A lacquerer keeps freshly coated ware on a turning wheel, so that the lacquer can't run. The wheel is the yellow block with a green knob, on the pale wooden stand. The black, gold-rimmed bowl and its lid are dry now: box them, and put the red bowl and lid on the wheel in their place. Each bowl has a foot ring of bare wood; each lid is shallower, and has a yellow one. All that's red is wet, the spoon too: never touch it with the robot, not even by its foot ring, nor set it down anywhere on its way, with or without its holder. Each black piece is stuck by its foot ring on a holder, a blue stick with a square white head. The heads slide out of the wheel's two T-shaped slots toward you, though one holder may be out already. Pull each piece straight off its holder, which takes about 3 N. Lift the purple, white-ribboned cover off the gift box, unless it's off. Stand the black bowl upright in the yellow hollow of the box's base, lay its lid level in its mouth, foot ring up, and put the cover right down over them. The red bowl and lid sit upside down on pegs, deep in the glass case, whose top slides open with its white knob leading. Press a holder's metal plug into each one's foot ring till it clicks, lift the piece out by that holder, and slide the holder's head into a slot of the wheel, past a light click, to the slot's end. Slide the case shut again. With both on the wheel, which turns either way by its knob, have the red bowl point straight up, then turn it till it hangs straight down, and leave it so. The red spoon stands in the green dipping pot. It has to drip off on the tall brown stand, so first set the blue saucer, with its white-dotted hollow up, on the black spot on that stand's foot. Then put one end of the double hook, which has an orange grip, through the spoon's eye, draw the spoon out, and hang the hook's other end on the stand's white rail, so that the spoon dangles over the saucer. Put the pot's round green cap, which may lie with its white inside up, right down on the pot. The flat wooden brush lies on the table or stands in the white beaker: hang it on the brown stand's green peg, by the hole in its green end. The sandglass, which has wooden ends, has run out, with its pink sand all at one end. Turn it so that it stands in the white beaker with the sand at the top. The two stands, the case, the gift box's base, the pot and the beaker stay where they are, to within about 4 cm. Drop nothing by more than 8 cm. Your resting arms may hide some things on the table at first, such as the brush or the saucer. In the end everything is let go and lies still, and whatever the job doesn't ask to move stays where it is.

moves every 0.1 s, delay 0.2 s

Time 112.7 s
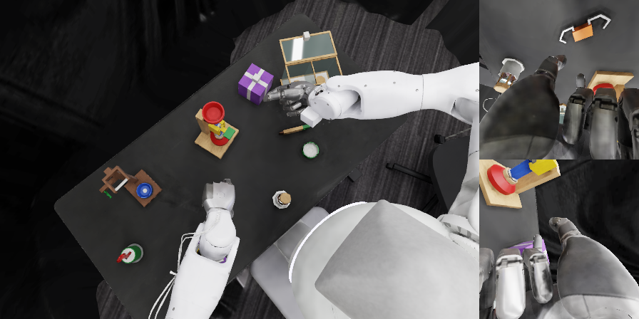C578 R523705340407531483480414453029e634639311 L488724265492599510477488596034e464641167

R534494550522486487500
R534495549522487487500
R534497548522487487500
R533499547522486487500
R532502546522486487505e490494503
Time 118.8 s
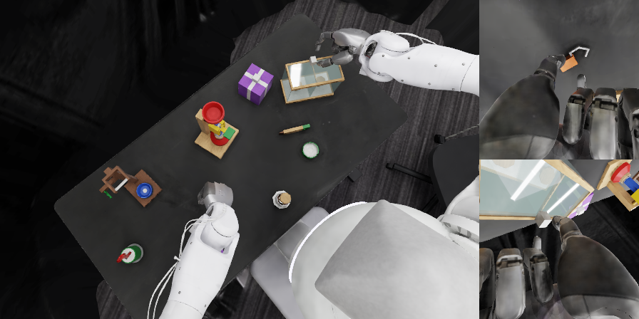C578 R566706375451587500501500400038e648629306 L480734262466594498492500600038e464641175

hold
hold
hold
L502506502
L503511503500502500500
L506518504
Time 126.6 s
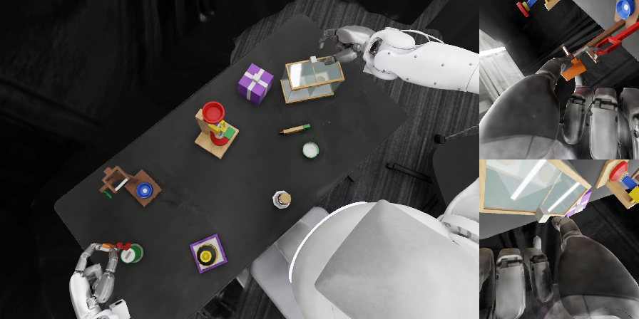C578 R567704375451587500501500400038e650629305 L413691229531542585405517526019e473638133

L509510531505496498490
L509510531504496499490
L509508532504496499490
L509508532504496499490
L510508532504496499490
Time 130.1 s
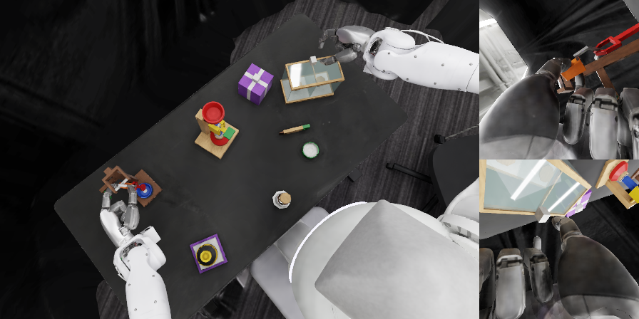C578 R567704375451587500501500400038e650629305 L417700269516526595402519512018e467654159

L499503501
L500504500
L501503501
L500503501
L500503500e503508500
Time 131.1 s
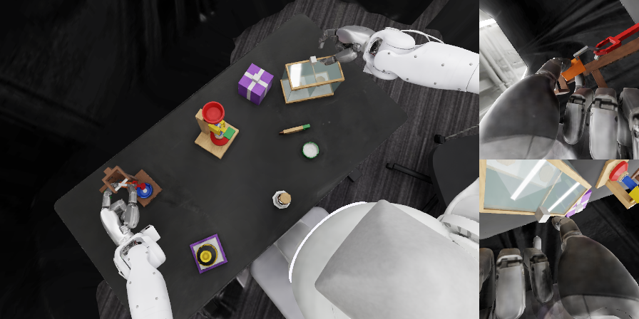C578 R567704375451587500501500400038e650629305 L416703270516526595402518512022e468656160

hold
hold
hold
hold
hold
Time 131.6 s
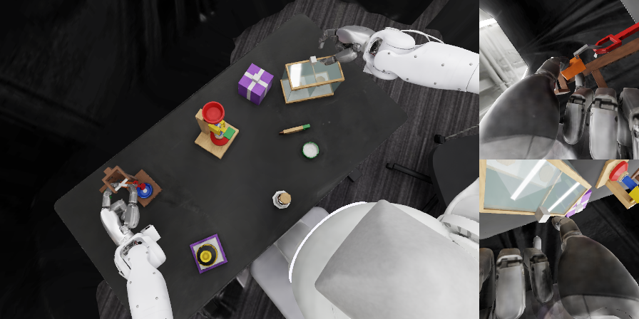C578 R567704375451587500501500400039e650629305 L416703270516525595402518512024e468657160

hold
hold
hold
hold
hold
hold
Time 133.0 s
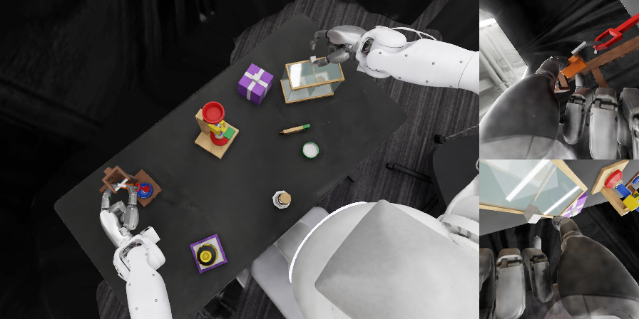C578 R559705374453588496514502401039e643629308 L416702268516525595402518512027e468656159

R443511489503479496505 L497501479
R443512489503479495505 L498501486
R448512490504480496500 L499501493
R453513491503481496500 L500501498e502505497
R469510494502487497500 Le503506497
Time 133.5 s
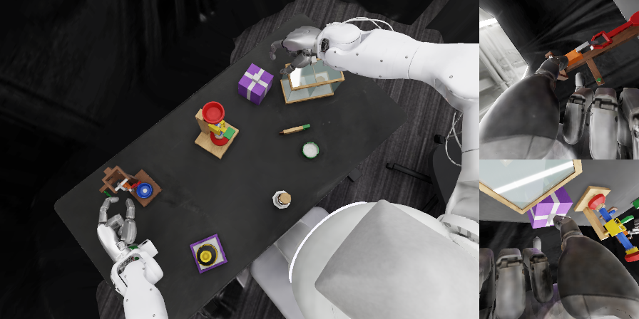C578 R530710369464592486550507414042e618631314 L415703259516525595402518512027e469654153

R480506495501492499500
R492503498501497499500
R497501498
hold
hold
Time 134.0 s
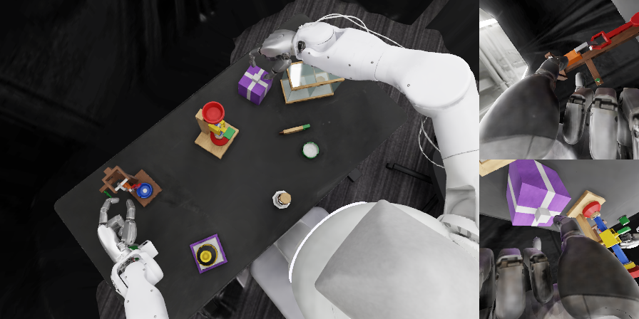C578 R518713367470594484564507424042e603636313 L415703259516526595402518512027e469656152

hold
hold
hold
hold
hold
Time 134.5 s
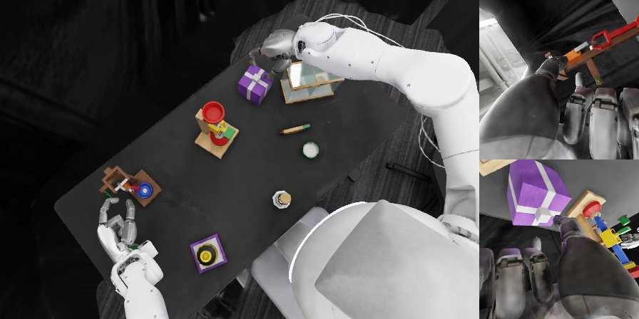C578 R518713367470594484564507424042e603636313 L415703259516526595402518512027e470656152

hold
hold
hold
hold
hold
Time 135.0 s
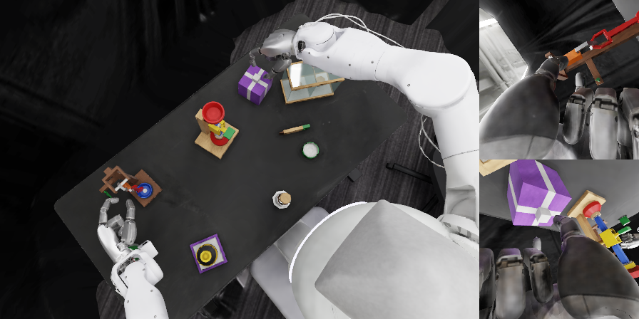C578 R518713367470594484564507424042e603636313 L415703259516526595402518512027e470656152

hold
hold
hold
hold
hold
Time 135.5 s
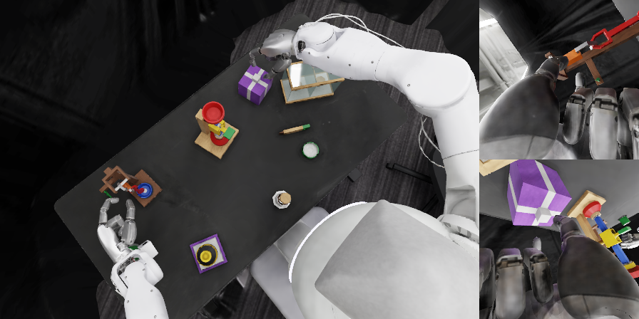C578 R518713367470594484564507424042e603637313 L415703259516526595402518512027e470656152

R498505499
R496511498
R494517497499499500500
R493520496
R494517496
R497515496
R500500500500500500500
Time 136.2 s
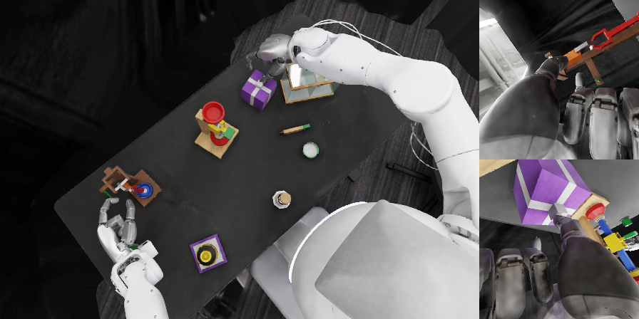C578 R515718367469594484564508424042e599641312 L415703259516526595402518512027e470656152

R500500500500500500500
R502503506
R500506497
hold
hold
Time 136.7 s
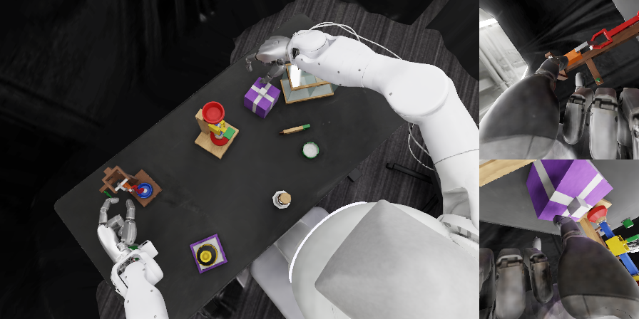C578 R515721367470594484564508424042e598642312 L415703259516526595402518512027e470656152

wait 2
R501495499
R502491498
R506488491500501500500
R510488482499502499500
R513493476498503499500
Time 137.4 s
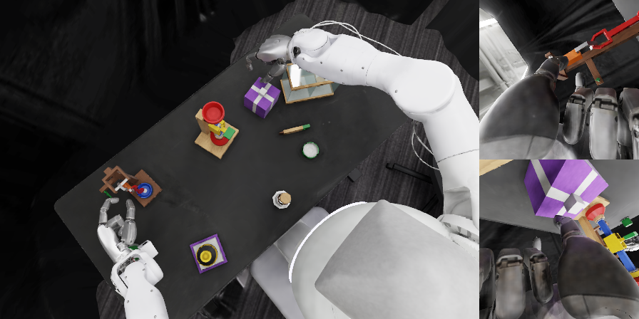C578 R516718365469594484564508424043e600639312 L415703259516526595402518512027e470656152

R514497473498503499500
R511499480498502499500
R507499489499502499500
R503500495
hold
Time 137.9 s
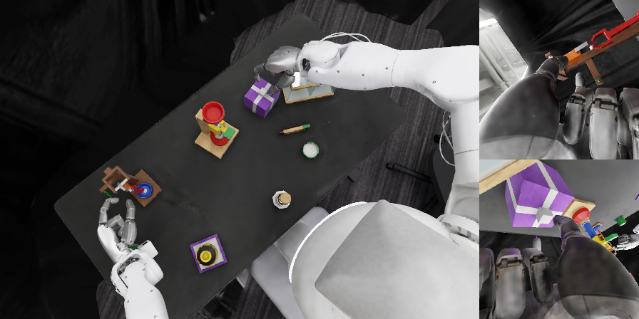C578 R521715354471594482561504421043e612631314 L415703259516526595402518512027e470656152

hold
hold
R498507500
R496515500
R495517497
R495515496
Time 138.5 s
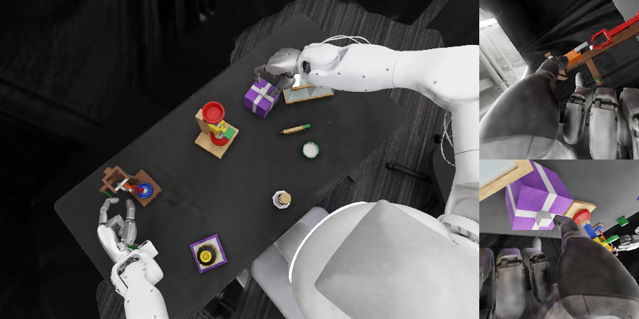C578 R522717353471594483560504420043e612632314 L415703259516526595402518512027e470656152

R496510497500499500482
R498505498500499500482
R499502499500500501477
R499501500500500501484
R500500500500500500489
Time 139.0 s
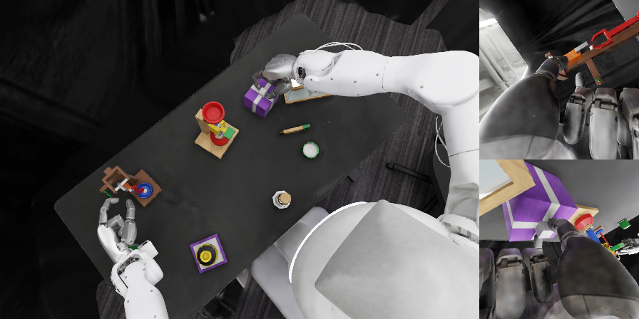C578 R520723352471594483560504420024e609635314 L415703259516526595402518512027e470656152

R500500499500500500489
R500501499500500500489
R500496500
R500492500
R500485500
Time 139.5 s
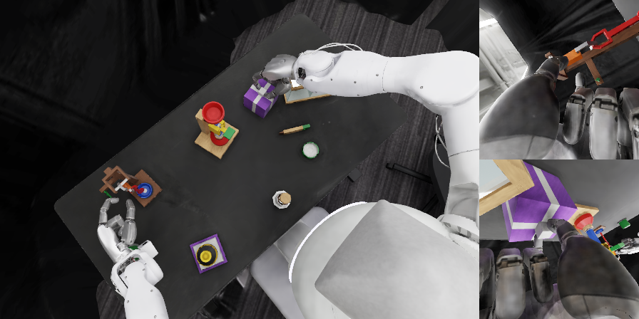C578 R520723352470594483560504420022e609635314 L415703259516526595402518512027e470656152

R500480500
R500483500
R501489500
R501495500
hold
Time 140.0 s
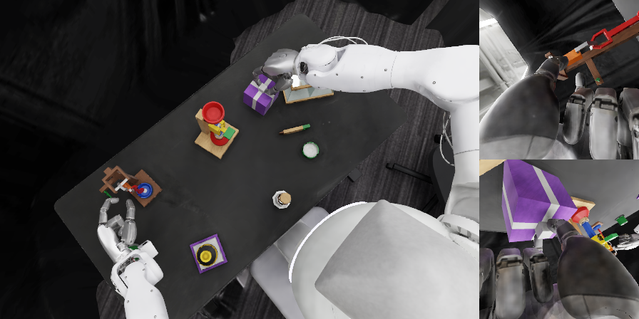C578 R520715352470594483560504420022e612631314 L415703259516526595402518512027e470656152

hold
hold
R499499493500499499490
R498498486500497500490
R496495470499494500490
R494494457499492500490
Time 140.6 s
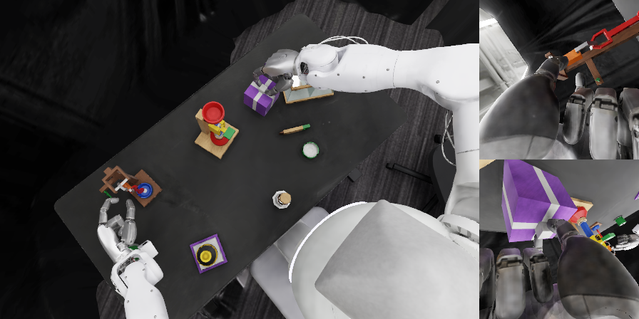C578 R519714350471594482561504421022e613630314 L415703259516526595402518512027e470656152

R492492449500491500490
R492491444500491501490
R492490443500490501490
R493491443500489500490
R490490443500490500490
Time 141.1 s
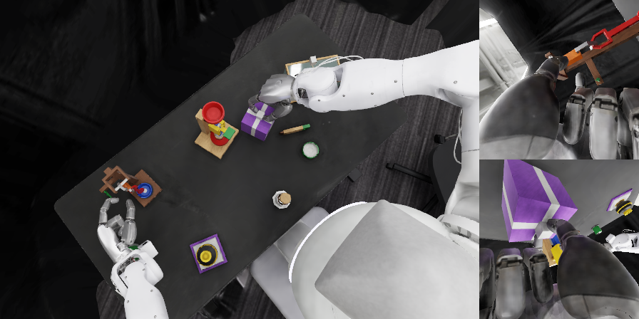C578 R516710324474594477573503432022e615625314 L415703259516526595402518512027e470656152

R488489443500490501490
R483487445500490501490
R479485447500491500490
R477484448500491500490
R475484448500491500490
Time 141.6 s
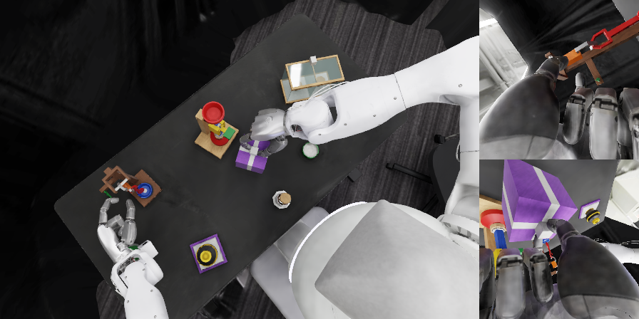C578 R509705294479594473584504447022e610622314 L415703259516526595402518512028e470656152

R475484447500491500490
R475483447500491500490
R475484448500491500490
R475484448500490500490
R475486447499490500490
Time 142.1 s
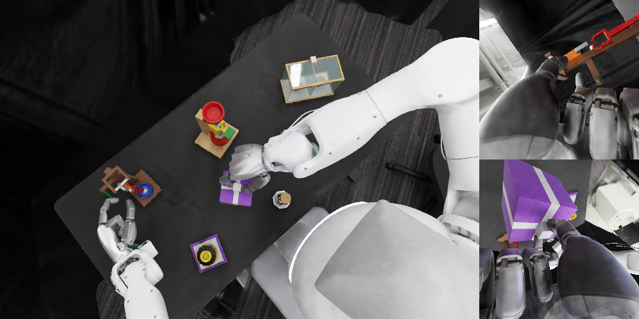C578 R496696266484594469592503461022e593619310 L415703259516526595402518512028e470656152

R475488447499490500490
R475498447500486500490e458499475
R474506447500483500490e457505471
R475512447500482500490
R475515447499481500490
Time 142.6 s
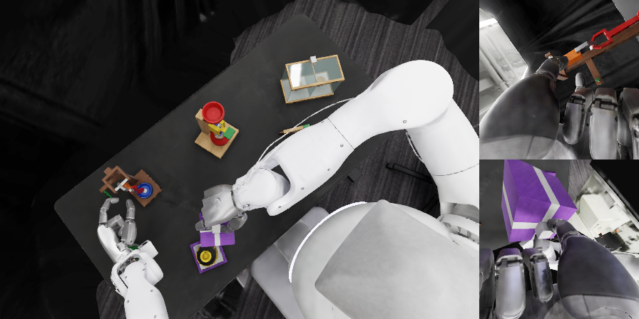C578 R482691238491594466598504483022e572619299 L415703259516526595402518512028e470656152

R483522461499486500490
R490528476500491500490
R495533489500496500490e492533491
R499535496e498536497
R501528500
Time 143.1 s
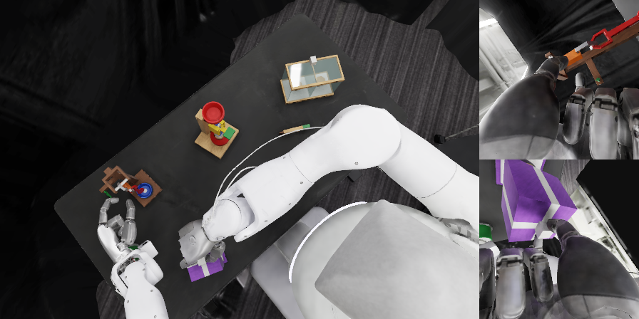C578 R473703219499594465600504507022e556628285 L415703259516526595402518512028e470656152

R500519499
R499509499
R500502498e502507501
Re502506502
hold
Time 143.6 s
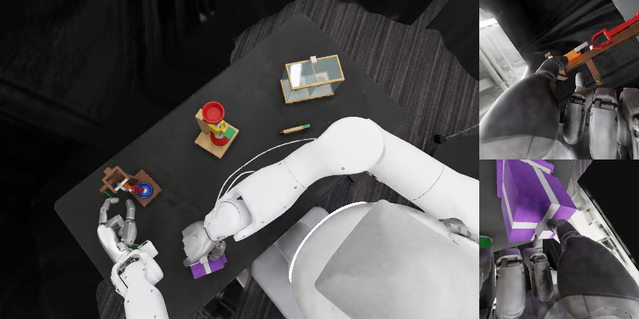C578 R472713218499593464600504507022e556638284 L415703259516526595402518512028e470656152

hold
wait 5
R501504501500498500490
R501507502500495500490
R500513501500497500490
R500517500e503521497
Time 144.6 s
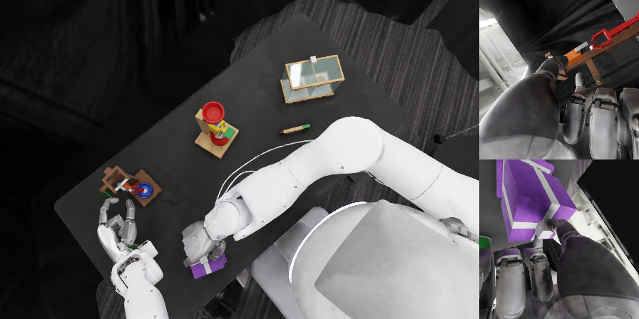C578 R473714219500593464599504510022e556641284 L415703259516526595402518512028e470656152

R501514499e504521499
R501510500
R500504500500500500514
R500501500500499500509
R500500500500499500505
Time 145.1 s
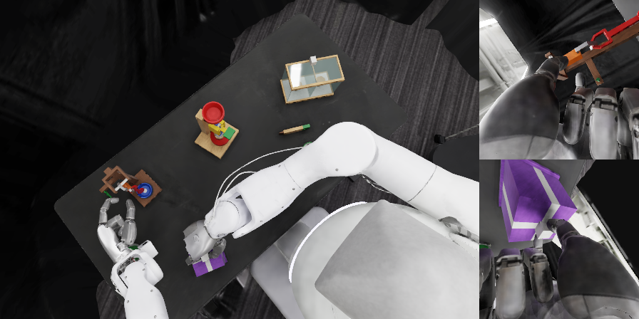C578 R473721219501593464599504511022e557647283 L415703259516526595402518512028e470656152

hold
hold
hold
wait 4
R500499500500500500518
R500497501500500500518
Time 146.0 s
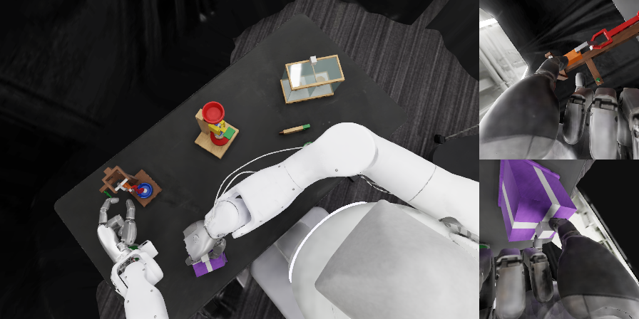C578 R473721219501593464599504512028e557647283 L415703259516526595402518512028e470656152

R501492503500500500508
R503488505e508501510
R505480509e511499515
R507475513
R517487526499508500500
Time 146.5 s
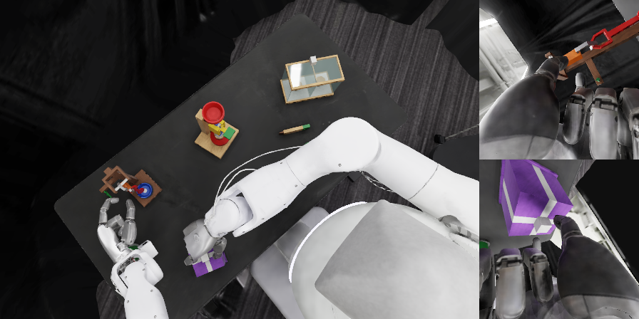C578 R474717220501593464599504512044e560646286 L415703259516526595402518512028e470656152

R529501538498514500500
R534508544498517501500
R534509545498518501500
R535510546498518501500
R535510545498518501500
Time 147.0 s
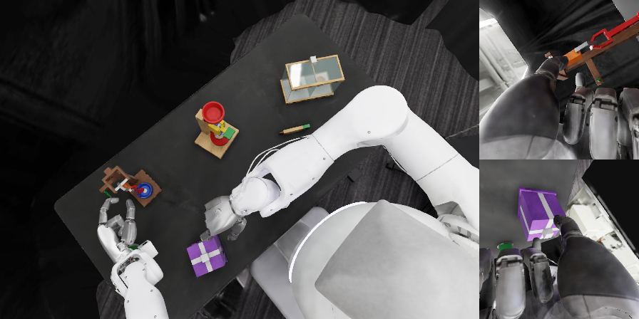C578 R487714237493593463600504492044e576645301 L415703259516526595402518512028e470656152

R536510545498518501500
R535509545498517501500
R535510545498517501500
R536510545498518501500
R536510545498518500496
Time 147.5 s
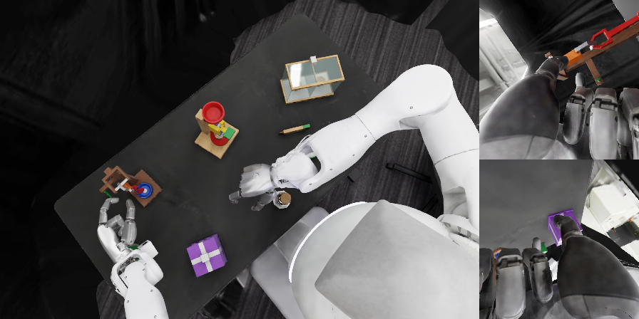C578 R506719261479591464592505461044e602645312 L415703259516526595402518512028e470656152

R536510545498518500500
R536509545498518501500
R536509545498518501500
R536510545498518501500
R536510544498517501500
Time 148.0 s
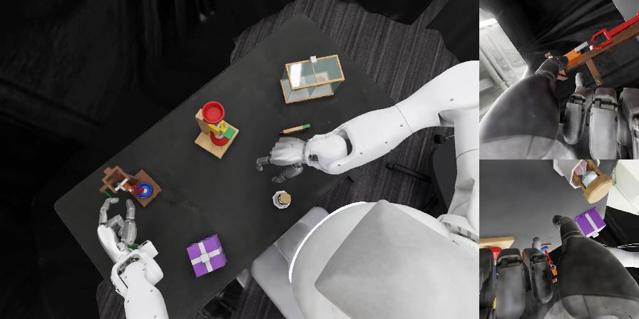C578 R525724285467589469574504433042e626644312 L415703259516526595402518512028e470656152

R536510544498517501500
R536509544498518501500
R536509544499518501500
R536510544499517500500
R533509540498516500500
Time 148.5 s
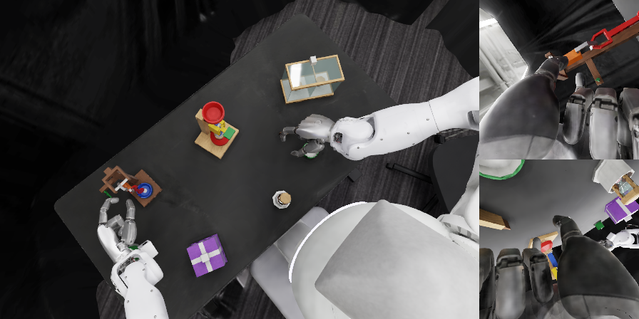C578 R544730308457588479548503412042e643642307 L415703259516526595402518512028e470656152

R529507536498515501500
R520505525499510501500
R512503515500506501500
R504501506
R501500502
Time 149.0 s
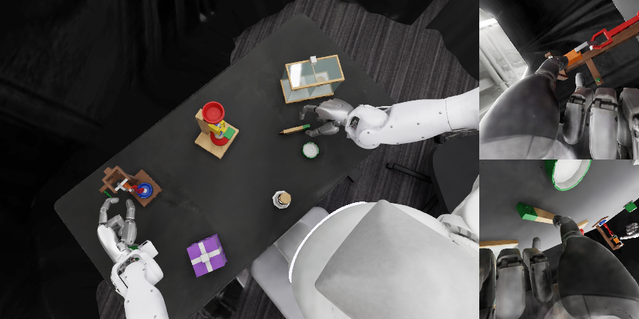C578 R559734327452587488525501403042e650641304 L415703259516526595402518512028e470656152

hold
hold
R497504500
R493509499
R489515498
R488520497
